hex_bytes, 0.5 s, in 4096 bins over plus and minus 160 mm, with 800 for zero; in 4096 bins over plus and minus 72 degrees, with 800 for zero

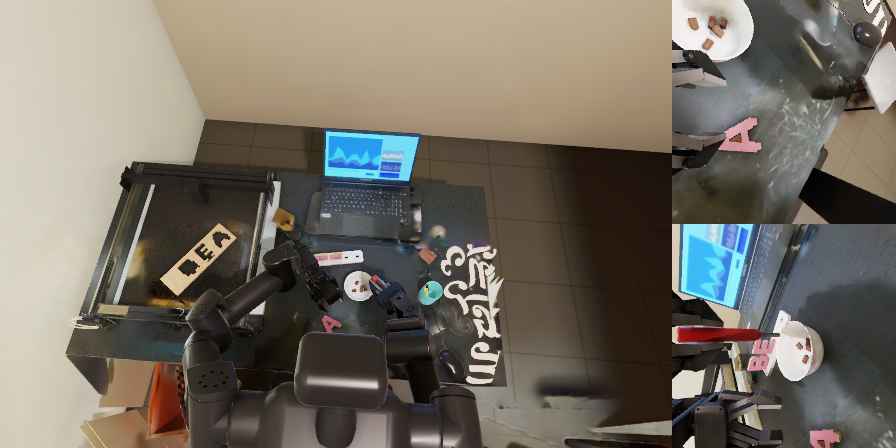R 148 1167 323, -41 62 67, -82 6 -56, 16. L 11 1285 282, 37 83 -41, -81 8 -58, 50. Camera 1363, 2 91 41, 100 -2 0

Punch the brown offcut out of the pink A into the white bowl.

800800800800800800FFF8599AF9B185AA3A71E866
